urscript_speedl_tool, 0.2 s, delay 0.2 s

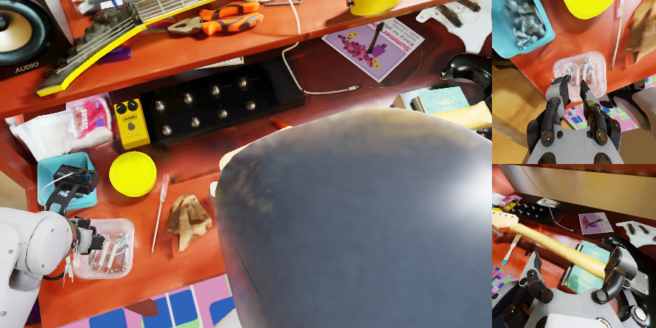R 415 732 424, -61 28 74, 77 1 63, 121. L -291 843 210, 4 96 26, 98 1 -20, 17. Camera 931, 0 92 39, 100 0 0

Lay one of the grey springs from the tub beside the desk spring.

speedl(in_tool([0.000, 0.000, 0.000, 0.00, 0.00, 0.00]), a=5) # right
rq_move(0) # right
speedl(in_tool([-0.013, 0.017, 0.023, -0.02, -0.11, 0.05]), a=5) # left
rq_move(222) # left
